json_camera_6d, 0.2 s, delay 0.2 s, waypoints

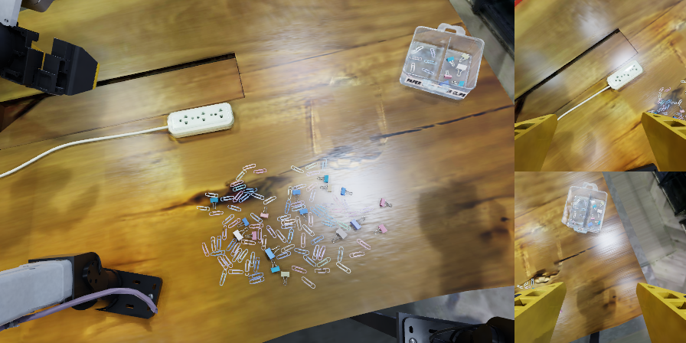R 420 -120 342, 14 -9 99, 98 16 -13, 78. L -278 -154 409, 24 -11 96, 92 34 -19, 94. Camera 563, -7 -37 -92
{"right": {"position": [0.420, -0.120, 0.342], "rotation": [0.142, -0.983, -0.113, 0.980, 0.156, -0.126], "gripper": 0.078}, "left": {"position": [-0.278, -0.154, 0.409], "rotation": [0.307, -0.933, -0.189, 0.920, 0.342, -0.192], "gripper": 0.094}}

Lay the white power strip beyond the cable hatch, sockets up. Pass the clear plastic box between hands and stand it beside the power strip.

{"right": {"position": [0.433, -0.158, 0.399], "rotation": [0.201, -0.972, -0.124, 0.965, 0.219, -0.146], "gripper": 0.068}, "left": {"position": [-0.246, -0.155, 0.442], "rotation": [0.483, -0.820, -0.307, 0.775, 0.563, -0.286], "gripper": 0.094}}
